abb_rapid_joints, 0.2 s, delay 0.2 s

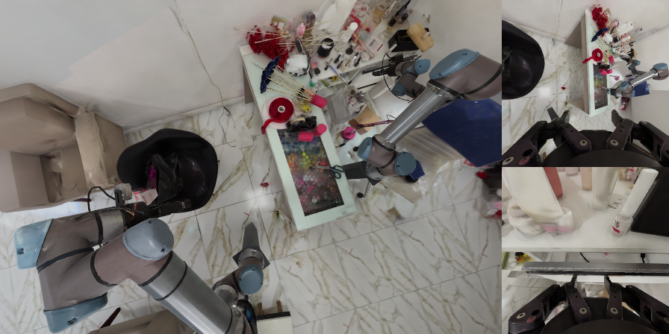R joints 26 -47 110 -175 -69 138, 487 -965 -60, 47 -15 -87, -31 -95 0, 60. L joints 87 -85 59 -52 -123 203, 439 437 534, -21 -53 -82, -31 -76 58, 88. Camera 361 221 1114, 8 -6 -99, -58 -81 0
T_ROB_R: MoveAbsJ [25.7,-46.7,110.0,-175.2,-68.7,138.4], vmax, fine, tool0;
T_ROB_R: g_MoveTo 59.9;
T_ROB_L: MoveAbsJ [86.8,-84.8,58.6,-51.7,-123.4,202.9], vmax, fine, tool0;
T_ROB_L: g_MoveTo 87.6;

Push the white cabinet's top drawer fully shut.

T_ROB_R: MoveAbsJ [26.4,-45.9,108.4,-174.7,-69.0,139.1], vmax, fine, tool0;
T_ROB_R: g_MoveTo 60.0;
T_ROB_L: g_MoveTo 87.3;
